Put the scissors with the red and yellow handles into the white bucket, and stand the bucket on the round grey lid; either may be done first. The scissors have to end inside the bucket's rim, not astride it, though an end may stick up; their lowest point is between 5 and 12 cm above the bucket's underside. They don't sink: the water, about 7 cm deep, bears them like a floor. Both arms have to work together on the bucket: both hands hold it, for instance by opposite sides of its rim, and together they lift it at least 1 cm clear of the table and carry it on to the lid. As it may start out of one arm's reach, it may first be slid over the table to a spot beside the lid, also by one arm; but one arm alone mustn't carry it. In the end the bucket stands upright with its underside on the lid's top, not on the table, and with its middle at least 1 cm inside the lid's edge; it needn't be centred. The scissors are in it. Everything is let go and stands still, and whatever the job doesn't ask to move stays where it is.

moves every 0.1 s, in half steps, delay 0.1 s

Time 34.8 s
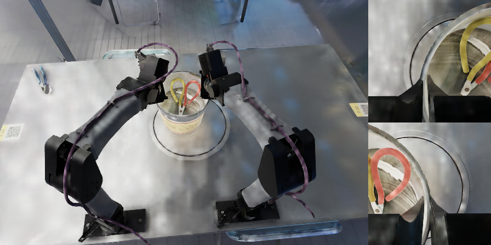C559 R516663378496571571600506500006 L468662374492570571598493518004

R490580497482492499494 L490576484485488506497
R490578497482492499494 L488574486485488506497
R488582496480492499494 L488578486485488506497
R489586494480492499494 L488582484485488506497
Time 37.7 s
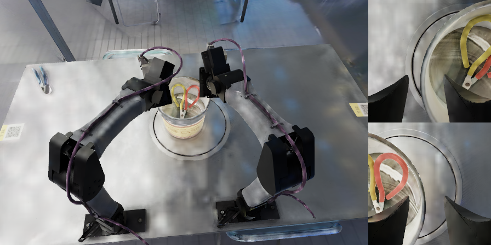C559 R519660378497572569600502502047 L468664371487573567598498522047

R483442463501500510500 L503414478512496498500
R478482472495498507500 L497442492508494497500
R477512476489498506500 L497470495504494499500
R475522480487498506500 L496482497
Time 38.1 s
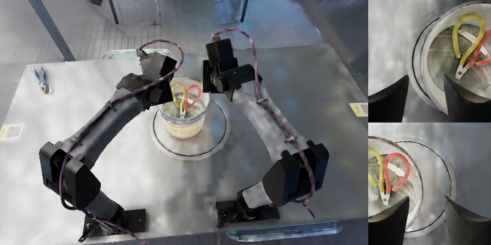C559 R520649375497568573600503501047 L470654367487570570598496522047

R477522480487498506500 L496484497
R475522480487498506500 L496484497
R476522482487498506500 L496484497
R479518489491498507500 L500486500
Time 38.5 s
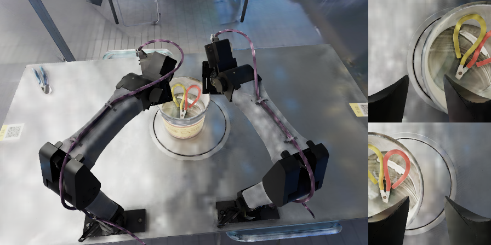C559 R519649373497570572600503501047 L469653367486571570597496523047

R485514494493498507500 L500490500
R486514496493498505500 L500496500
R490512497493498503500
R494510501
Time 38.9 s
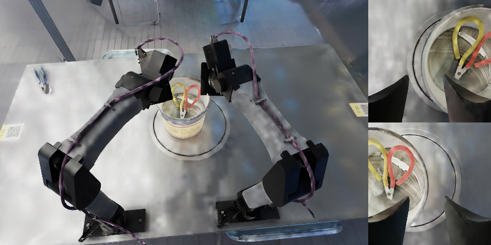C559 R518650372495571570600506501047 L469652367486570570597496524047

R498506502
hold
hold
hold
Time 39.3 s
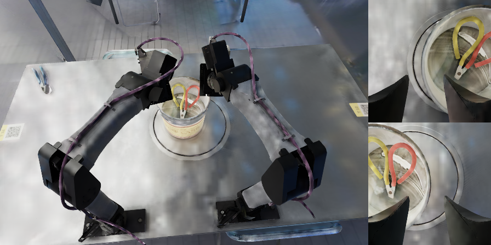C559 R517651372494572569600506502047 L469652367486570570597496524047

hold
hold
hold
hold
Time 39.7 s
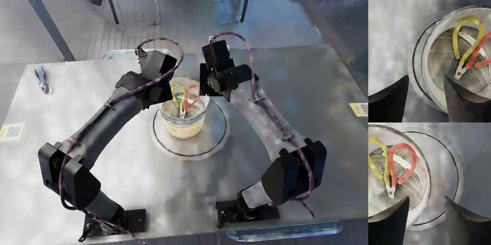C559 R517651372494572569600506502047 L469652367486570570597496524047

hold
hold
hold
hold
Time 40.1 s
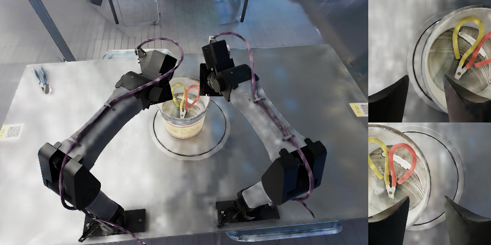C559 R517651372494572569600506502047 L469652367486570570597496524047

hold
hold
hold
hold
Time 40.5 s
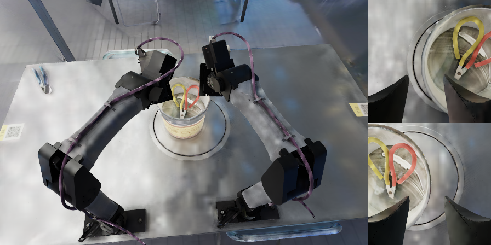C559 R517651372494572569600506502047 L469652367486570570597496524047

done
